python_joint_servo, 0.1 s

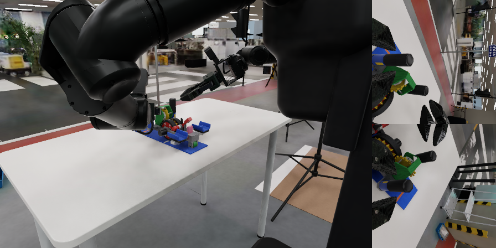R joints -33 -58 52 -119 -58 27 -6, 488 -77 152, 60 62 -51, 72 -69 1, 40. L joints -38 63 -76 -106 53 -14 4, 487 101 137, 68 -69 -26, -71 -70 0, 37. Camera -232 644 403, 65 -68 -34, -72 -70 0
right.servo_j([-0.584, -1.020, 0.914, -2.080, -1.015, 0.472, -0.102])
right.gripper.move(0.040)
left.servo_j([-0.666, 1.105, -1.330, -1.844, 0.930, -0.238, 0.063])
left.gripper.move(0.037)

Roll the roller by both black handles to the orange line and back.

right.servo_j([-0.567, -1.002, 0.919, -2.065, -1.006, 0.452, -0.120])
right.gripper.move(0.041)
left.gripper.move(0.038)
